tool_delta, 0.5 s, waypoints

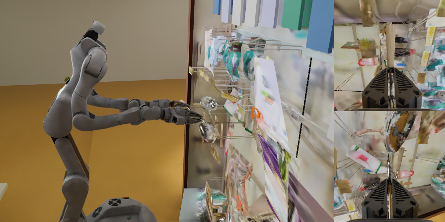R 190 676 1730, 89 25 38, -24 97 -7, 15. L 130 675 1902, 100 5 -2, 5 -100 1, 21. Base. Camera 816, 0 34 94, 100 0 0

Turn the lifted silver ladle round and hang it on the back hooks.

R499501493500500500485 L499500494500500500479 B500500500
